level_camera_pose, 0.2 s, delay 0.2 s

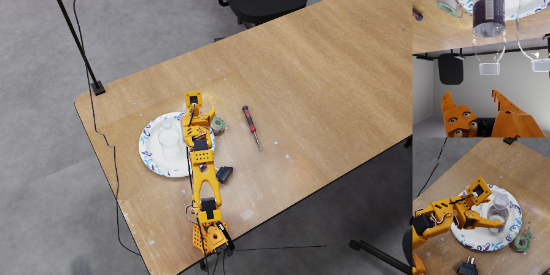R -26 686 517, -14 35 93, -99 -1 -14, 58. Camera 908, 0 85 53, 100 0 0
R494671379486535593401499486058

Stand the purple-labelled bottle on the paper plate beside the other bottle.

R503669377498535593400499498058
